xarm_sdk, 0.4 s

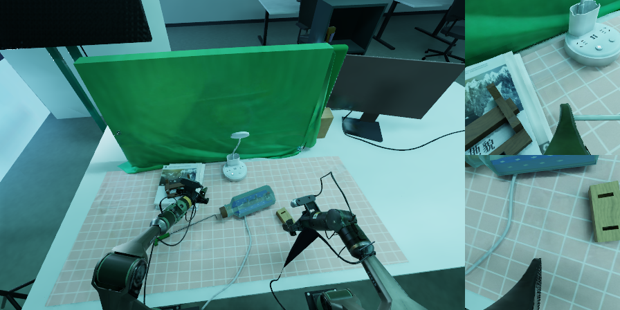R 248 -222 167, 35 29 -89, 28 -94 -20, 91. L 451 154 143, 78 -34 -52, -43 -90 -6, 45. Camera -42 31 916, 66 -4 -75, -8 -100 -2
right.set_servo_cartesian([247.7, -221.9, 166.6, -167.5, -24.1, 11.7])
right.set_gripper_position(779)
left.set_servo_cartesian([451.2, 153.9, 143.4, -173.3, -58.5, -31.3])
left.set_gripper_position(385)

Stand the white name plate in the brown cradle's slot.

right.set_servo_cartesian([230.5, -282.2, 160.8, -179.9, -24.9, 10.9])
right.set_gripper_position(850)
left.set_servo_cartesian([471.3, 193.2, 134.3, -177.7, -52.8, -15.0])
left.set_gripper_position(342)
